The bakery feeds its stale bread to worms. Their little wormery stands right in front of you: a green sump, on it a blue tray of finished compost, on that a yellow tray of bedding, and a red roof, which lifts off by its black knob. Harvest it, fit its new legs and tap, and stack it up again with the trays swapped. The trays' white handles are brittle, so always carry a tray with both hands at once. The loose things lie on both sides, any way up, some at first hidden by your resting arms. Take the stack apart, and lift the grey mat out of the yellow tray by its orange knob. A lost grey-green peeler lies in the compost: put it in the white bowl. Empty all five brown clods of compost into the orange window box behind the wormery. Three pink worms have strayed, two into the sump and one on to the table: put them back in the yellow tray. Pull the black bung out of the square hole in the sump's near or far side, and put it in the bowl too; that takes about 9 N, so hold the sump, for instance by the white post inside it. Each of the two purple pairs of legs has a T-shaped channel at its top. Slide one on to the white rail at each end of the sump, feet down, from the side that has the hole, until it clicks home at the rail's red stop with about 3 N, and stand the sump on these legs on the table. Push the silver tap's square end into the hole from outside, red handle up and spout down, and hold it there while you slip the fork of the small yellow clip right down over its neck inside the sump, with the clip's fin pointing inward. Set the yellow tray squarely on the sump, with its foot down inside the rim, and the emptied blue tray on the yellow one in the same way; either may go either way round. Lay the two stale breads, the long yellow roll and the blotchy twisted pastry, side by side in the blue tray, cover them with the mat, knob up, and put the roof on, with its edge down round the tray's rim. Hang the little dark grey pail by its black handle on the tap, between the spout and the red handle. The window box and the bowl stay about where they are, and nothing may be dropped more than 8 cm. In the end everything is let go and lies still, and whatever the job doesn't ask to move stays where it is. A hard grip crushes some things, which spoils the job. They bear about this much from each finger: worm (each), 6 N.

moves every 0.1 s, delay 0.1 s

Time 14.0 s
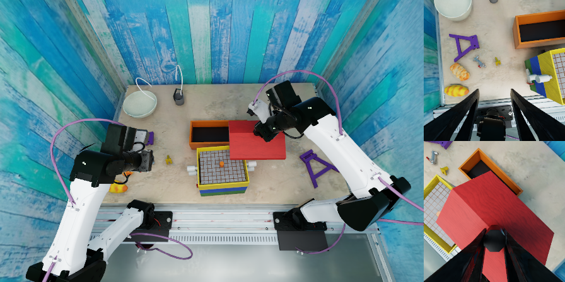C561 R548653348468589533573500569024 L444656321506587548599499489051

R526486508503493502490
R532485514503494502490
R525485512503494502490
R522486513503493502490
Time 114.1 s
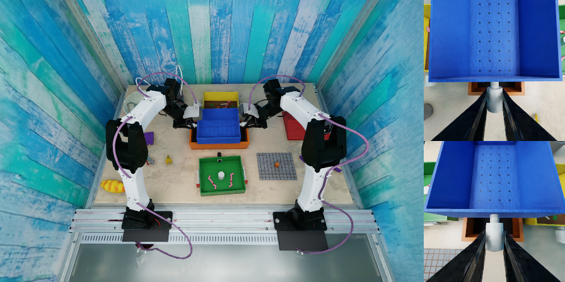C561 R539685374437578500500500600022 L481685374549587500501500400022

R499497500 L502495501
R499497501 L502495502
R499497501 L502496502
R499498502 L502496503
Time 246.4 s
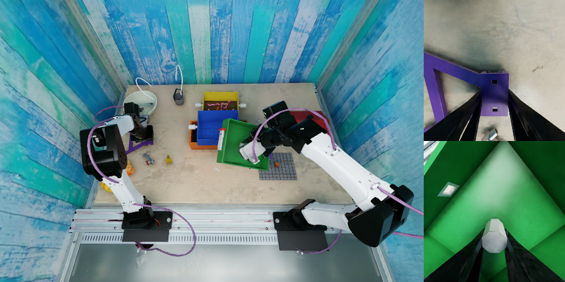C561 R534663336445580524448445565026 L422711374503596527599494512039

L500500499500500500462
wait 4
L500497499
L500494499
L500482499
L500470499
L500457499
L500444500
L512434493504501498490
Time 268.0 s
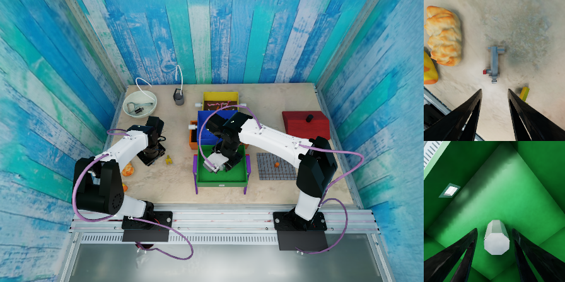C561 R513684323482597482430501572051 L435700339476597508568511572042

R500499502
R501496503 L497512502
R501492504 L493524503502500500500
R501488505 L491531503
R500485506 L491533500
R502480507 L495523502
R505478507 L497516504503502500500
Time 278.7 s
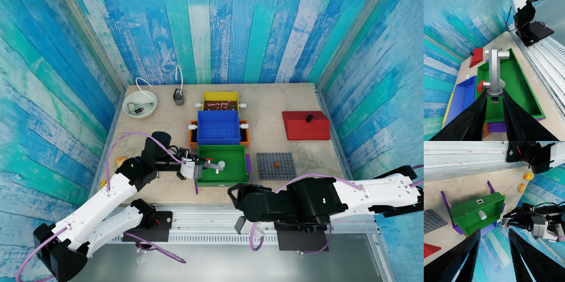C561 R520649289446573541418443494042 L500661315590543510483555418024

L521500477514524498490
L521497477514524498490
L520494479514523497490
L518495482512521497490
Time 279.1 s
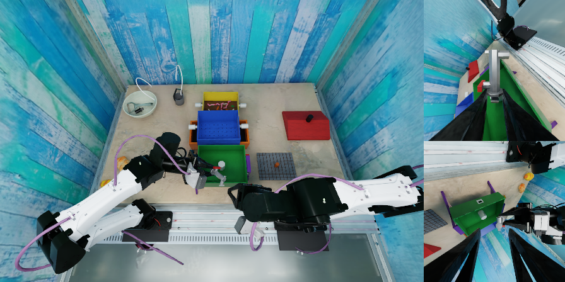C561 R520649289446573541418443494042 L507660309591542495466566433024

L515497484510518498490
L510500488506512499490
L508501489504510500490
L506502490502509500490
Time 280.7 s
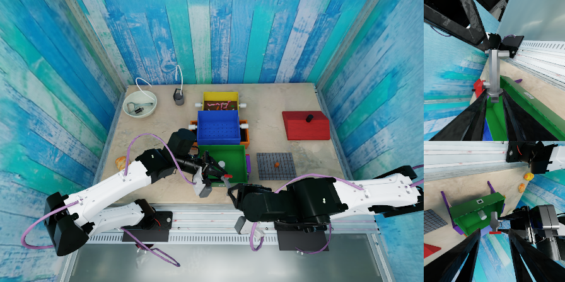C561 R520649288446573541418443494042 L514657303588543479452577457024

L498505496497501502490
L499503498
L499502499
hold
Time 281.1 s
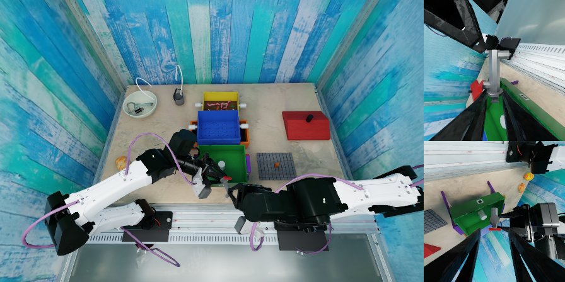C561 R520649288446573541418443494042 L514658302587544477451575456024

hold
hold
R496505506
R492509511
R490512514500500501500
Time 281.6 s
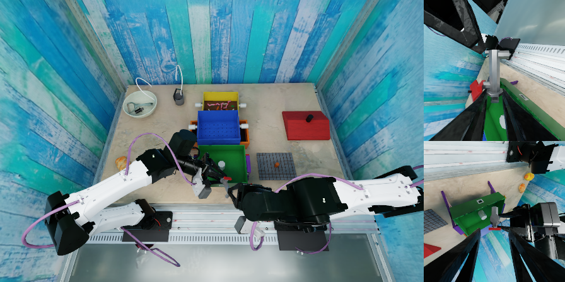C561 R521649290447574542417444495042 L514658302587544477451575456024

R487513510
R486511506499498503500
R485509503499498504500
R486509503499498504500
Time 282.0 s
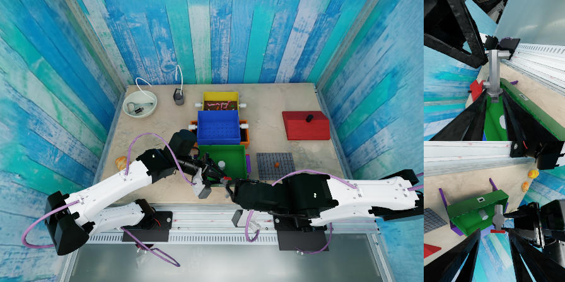C561 R519652294448575541417444495042 L514658302587544477451575456024

R487509502500498503500
R488508502500499503500
R488507502500499503500
R489507503500499503500
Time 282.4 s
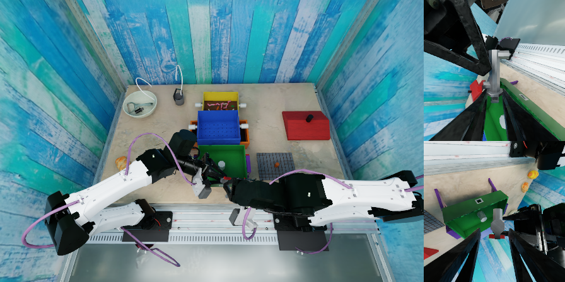C561 R517654294447574541417444494042 L514658302587544477451575456024

R491506503
R492505502
R493503500
R494503500
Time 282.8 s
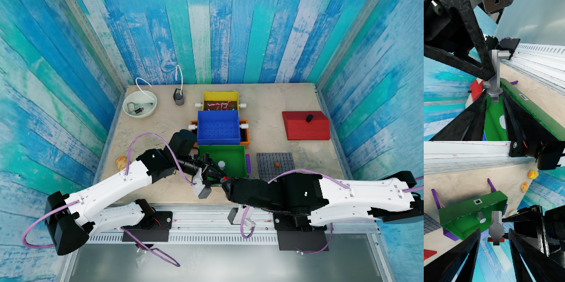C561 R516655295446574541418444494042 L514658302587544477451575456024

R495504500
R495504500
R496503500
R497500500
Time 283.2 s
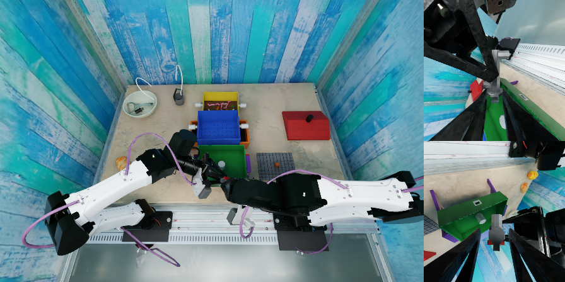C561 R515656295446574541418443494042 L514658302587544477451575456024

R498499501
hold
hold
hold
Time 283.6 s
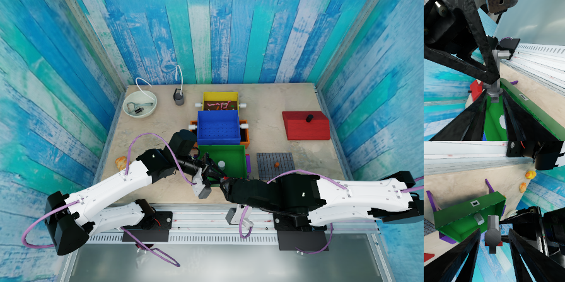C561 R515656295445573541419442494042 L514658302587544477451575456024

hold
R501500500500500500460
R501500500500500500460
R501500500500501500480
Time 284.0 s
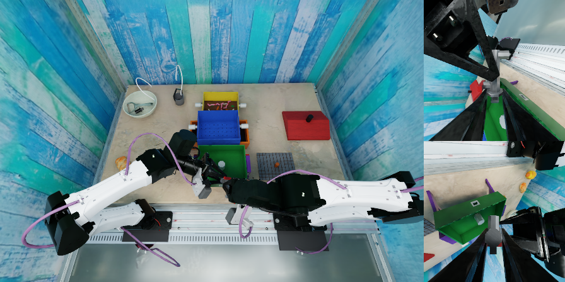C561 R515656295445573541419442494015 L514658302587544477451575456024

R500499500500501500486
R500499500500500500486
R500499499500500500486
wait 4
L501500501500500500518
L501500501500500500518
L501500501500500500516
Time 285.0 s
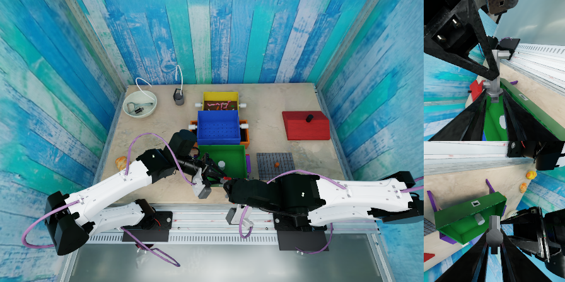C561 R515656295445573541419442494015 L514658302587544477451575456040

L501500500
L501500500
hold
L495498502
L490495504
R496509495501502496490 L478489505
R492519490503504492490 L466483507
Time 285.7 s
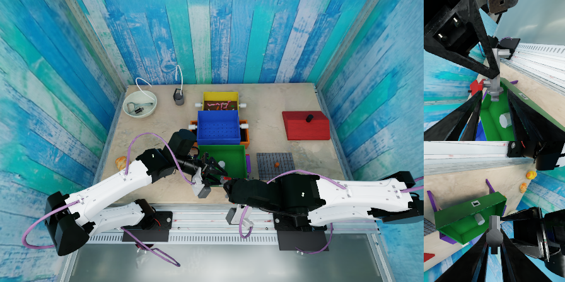C561 R515657295445573540418443494015 L512659303587544478451574455040

R493519490503505492490 L469480503
R489518487507507488490 L474483501496497502500
R485513487510509486490 L477491500490492505500
R486517485514509483490 L476495506486486507500
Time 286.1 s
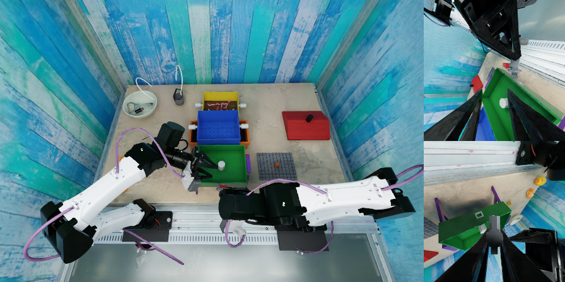C561 R508664288456579543412454494015 L504655307588545482452573451040

R495524488517510481490 L476494510484482507500
R515524500519511481490 L477494512483480508500
R527521510521512481490 L477495513482479509500
R529520517522511481490 L476496514482478510500
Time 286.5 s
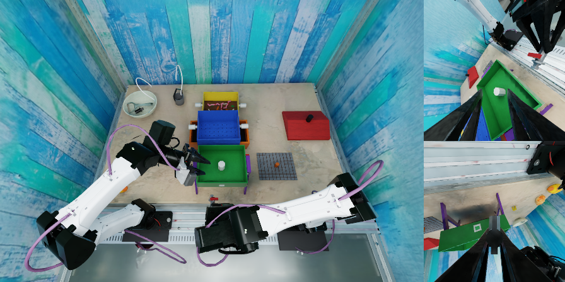C561 R506674283474579555404471496015 L498655312588547490459563434040

R525520518523510480490 L475498515482477510500
R519522516523508479490 L475499515481477511500
R515520515523506478490 L475499514481476511500
R512508512518503484490 L475499514481476511500
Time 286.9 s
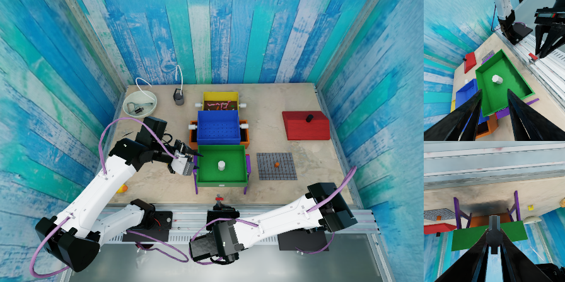C561 R509684285494572569401490502015 L492654318585553501471549418040

R512497510513501489490 L475502515481476511500
R512489509510499493490 L474503515480476511500
R511488507509498494490 L474503515480476511500
R510489507508498494490 L474503515480476511500
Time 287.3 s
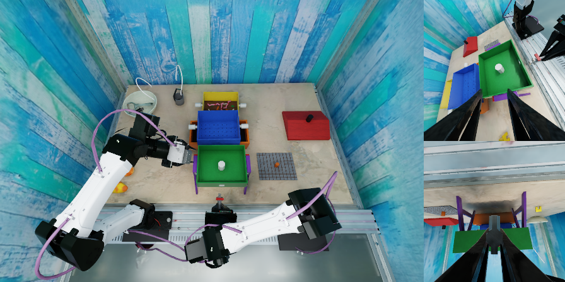C561 R509686287499569573400493504015 L486654324579560511487534407040

R511490506508498493490 L474503514480476511500
R510492506506498494490 L473504514480476511500
R508494504504498495490 L473504513480476511500
R506496503503499496490 L474505512481477510500
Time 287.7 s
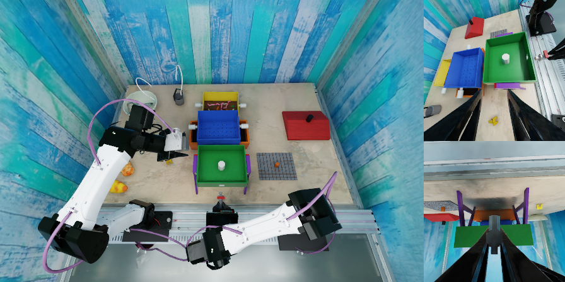C561 R511684288500565576400496503015 L480654330571568517506519402040

R504498502501499497490 L477505509483479509500
R503499501 L479505506485482509500
L484503502489487507500
L485502502490489506500
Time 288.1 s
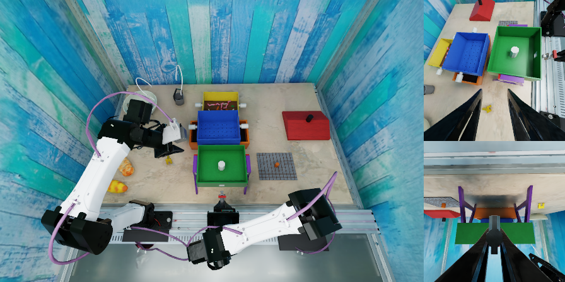C561 R512684288501564577400499502015 L476655333564575519521508402040

L486502502491489506500
L485502503491489506500
L486502503491489506500
L485502503491489506500
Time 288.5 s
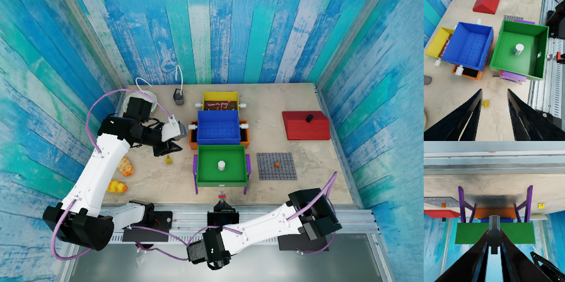C561 R512684288501564577400499502015 L473656335560577520528502404040

L487501502492491505500
L489501500494493504500
L491500498495495504500
L492499497496497503500
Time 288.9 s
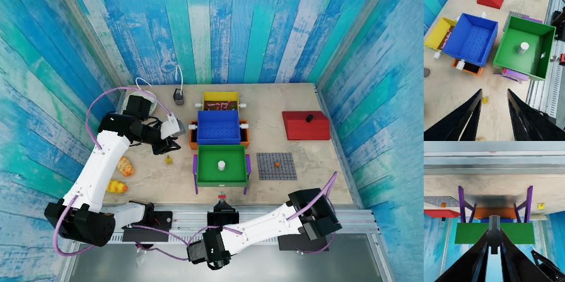C561 R512684288501564577400499501015 L472657336558579520534499406040

L493499497497497503500
L493499497497497503500
L495499497498498503500
L496499498498499502500
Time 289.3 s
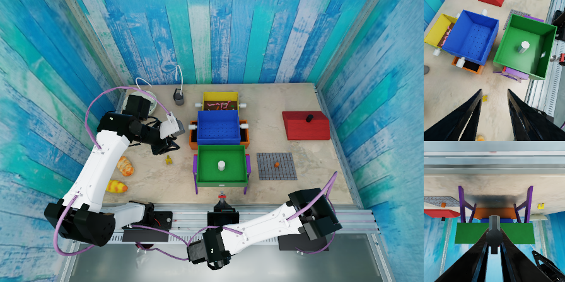C561 R512684288501564577400499501015 L471657336556581520535498407040

L498500499
hold
hold
hold
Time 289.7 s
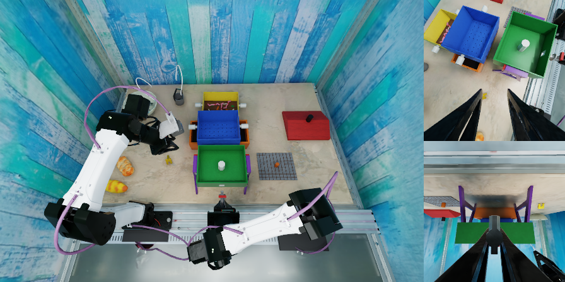C561 R512683288501564577400499501015 L470657336555582519536497407040

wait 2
L495504505496494502500
L489507510492487504500
L484511514488482506484
L482514514486479507484
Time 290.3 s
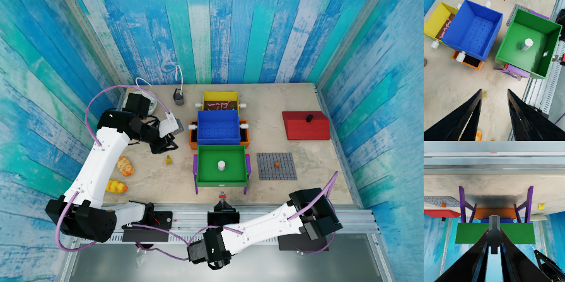C561 R512684288501564577400499501015 L468658338551584518544493410034

L483516512485478508491
L483518510485477508500
L484519510485477509500
L483520509485476509500
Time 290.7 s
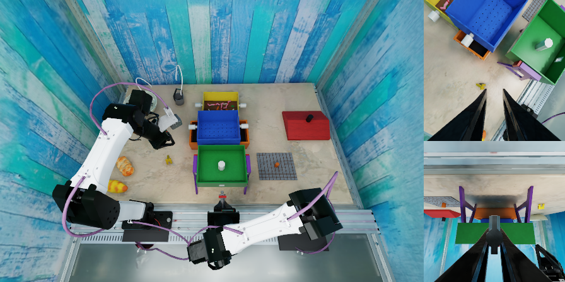C561 R512684288501564577400499501015 L463664342541590514562484423025

L484521509485476509500
L485521508485476509500
L485521508485476509500
L486521507485476509500
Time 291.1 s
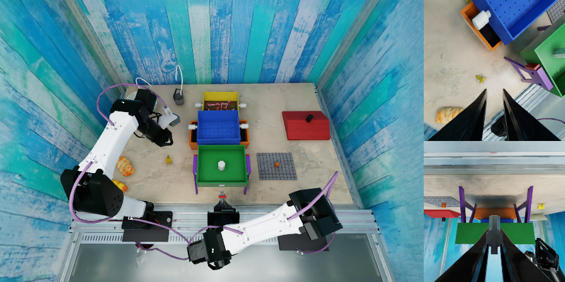C561 R512684288501564577400499501015 L460671345530595508579480442025

L486522506485476509500
L486523505485476509500
L486523505484476509500
L486522505484476509500
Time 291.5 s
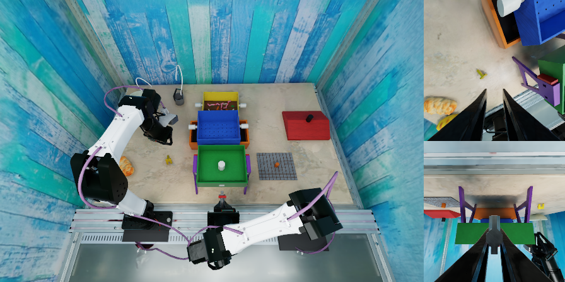C561 R512684288500564577400499501015 L457678348523597499591478464025

L486522504484476510500
L486522502484477510500
L486522501484477510500
L486523501483477510500
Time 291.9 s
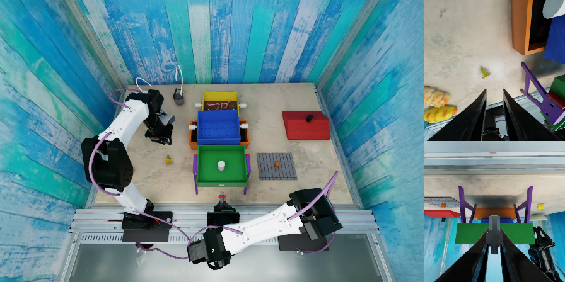C561 R512684288500564577400499501015 L454685351517598489598482488025

L486523501483477510500
L486522500482477510500
L487522497482478510500
L488520494483479509500
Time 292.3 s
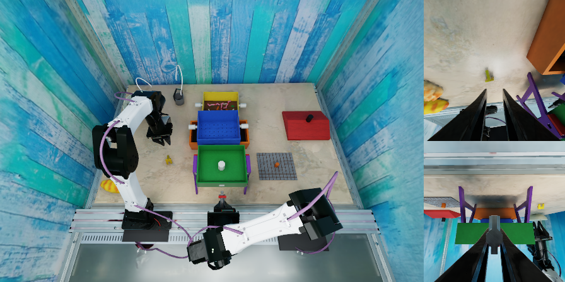C561 R512684288500564577400499501015 L451693355513597479599489512025

L490516491485483508500
L493513489489489506500
L495511488492494505500
L496510488494497504500
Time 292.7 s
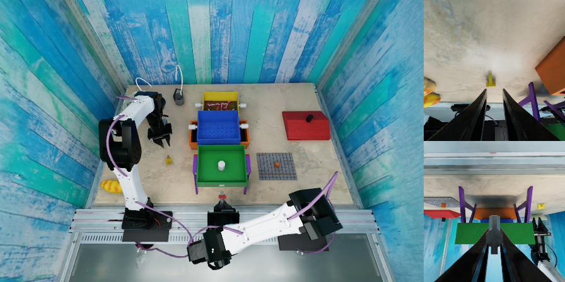C561 R512684288500564577400499501015 L450697355513595473596494526025

L496513487494499503500
L496513487494500503500
L497515488495500503500
L497516490496500503500
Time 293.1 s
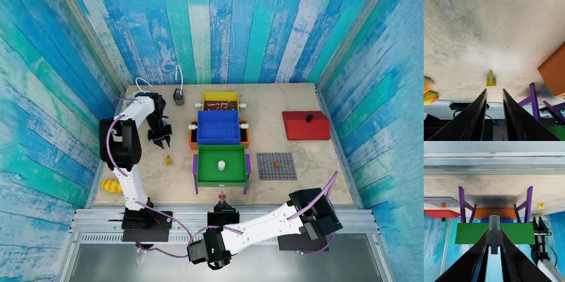C561 R512684288500564577400499501015 L450698353513595471596496527025

L497516490496500503500
L497513492497500502500
L497511493497501502500
L498510493497501502500
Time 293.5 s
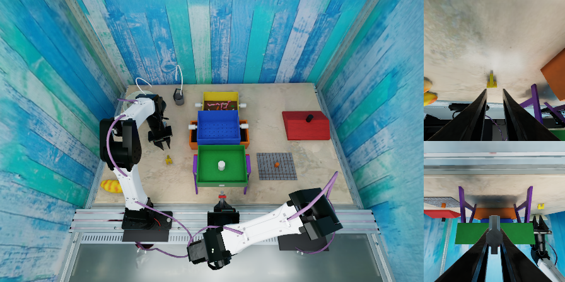C561 R512684288500564577400499501015 L450699353512595470596496528025

L498509493497501502500
L497509492497501502500
L498508493497501502500
L499505496
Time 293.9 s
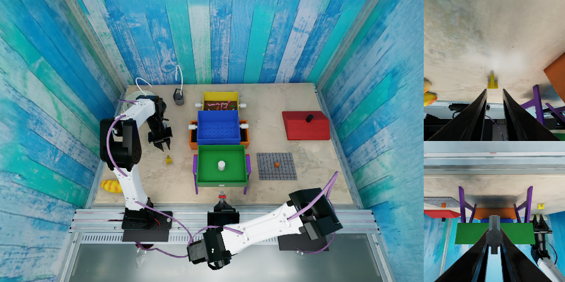C561 R512684288500564577400499501015 L449701351511594469596498528025

L499503499
hold
hold
hold
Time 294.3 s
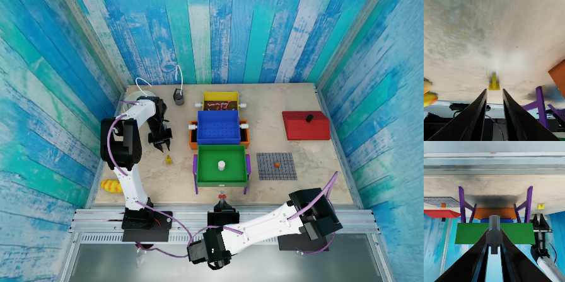C561 R512684288500564577400499501015 L449702351510594468596499527025

hold
L501508495
L502514492
L502517490
L502513496502499501500
L503509500503500501500
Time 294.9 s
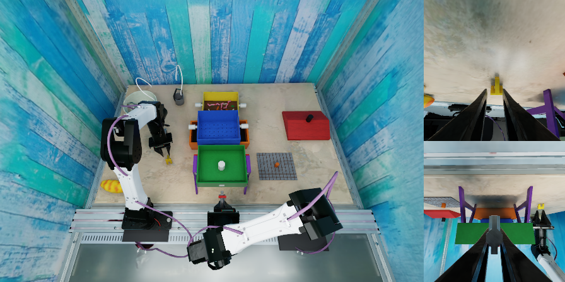C561 R512684288500564577400499501015 L448707347510593465596500527025

L503507503504500501500
L503506502503500500500
L502506501
L502505501
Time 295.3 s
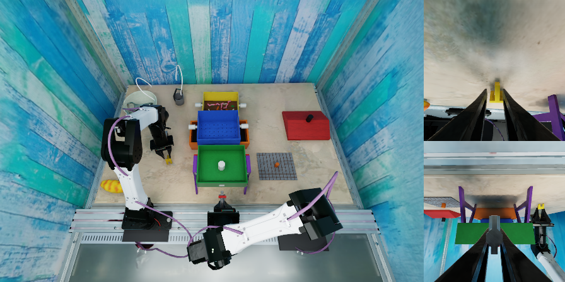C561 R512684288500564577400499501015 L449710346509594466596500527025

L502505501
L503505501
L503503501
L503501501
